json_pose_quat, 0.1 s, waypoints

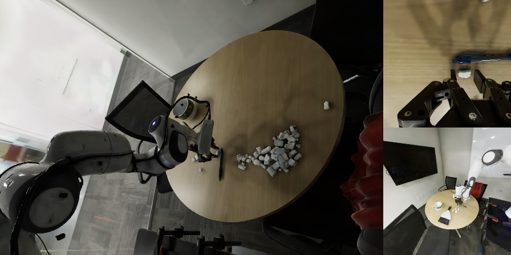R 557 -34 18, -1 0 -100, -100 5 1, 34. Camera 291 -615 741, 37 67 -64, 12 -72 -68
{"arm": {"position": [0.557, -0.034, 0.018], "rotation": [0.003, 0.688, -0.726, 0.000], "gripper": 0.034}}

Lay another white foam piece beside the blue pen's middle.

{"arm": {"position": [0.556, -0.034, 0.032], "rotation": [0.002, 0.684, -0.730, -0.001], "gripper": 0.035}}
